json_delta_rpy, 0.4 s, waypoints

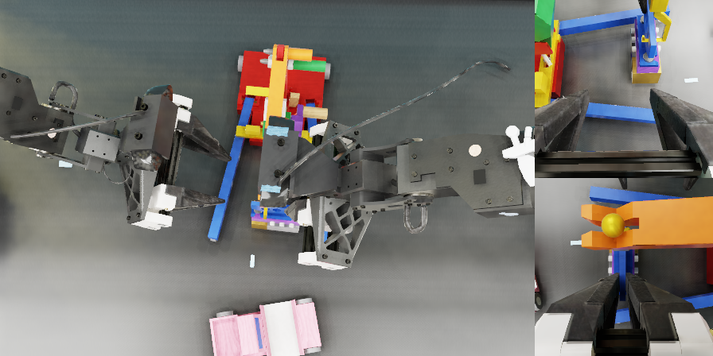R 14 -24 83, 3 52 -85, 100 -7 -1, 4. L 50 63 73, -8 -83 -55, -100 9 1, 50. Camera -149 -10 780, 27 2 -96, 3 -100 -1

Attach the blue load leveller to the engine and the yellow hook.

{"right": {"position": {"x": -0.5, "y": -2.8, "z": -5.5}, "rotation": {"roll": -1.2, "pitch": 0.2, "yaw": -0.4}, "grip": 0.00}, "left": {"position": {"x": 0.2, "y": -0.7, "z": 0.1}, "rotation": {"roll": 0.5, "pitch": -0.1, "yaw": 0.3}, "grip": 0.89}}
